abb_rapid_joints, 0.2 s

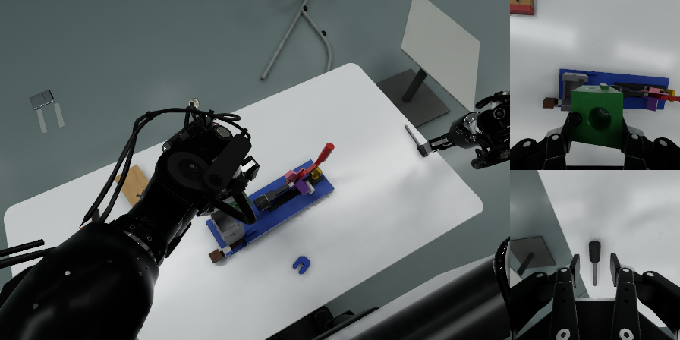R joints 57 -69 -3 83 118 -36 15, 327 -470 59, 25 -4 -97, 16 99 0, 40. L joints -125 19 39 -86 -25 -23 42, 388 93 222, 17 -15 -97, 19 -97 18, 49. Camera 136 167 847, 40 -20 -89, -45 -89 0
T_ROB_R: MoveAbsJ [57.3,-69.5,-2.7,83.4,118.3,-36.2,15.1], vmax, fine, tool0;
T_ROB_R: g_MoveTo 40.5;
T_ROB_L: MoveAbsJ [-124.7,19.4,38.8,-86.4,-24.7,-23.2,42.4], vmax, fine, tool0;
T_ROB_L: g_MoveTo 49.1;

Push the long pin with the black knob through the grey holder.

T_ROB_R: MoveAbsJ [58.9,-69.5,-4.5,83.4,118.5,-36.0,14.8], vmax, fine, tool0;
T_ROB_R: g_MoveTo 40.0;
T_ROB_L: MoveAbsJ [-126.5,16.3,40.1,-88.8,-22.6,-20.1,43.0], vmax, fine, tool0;
T_ROB_L: g_MoveTo 6.9;
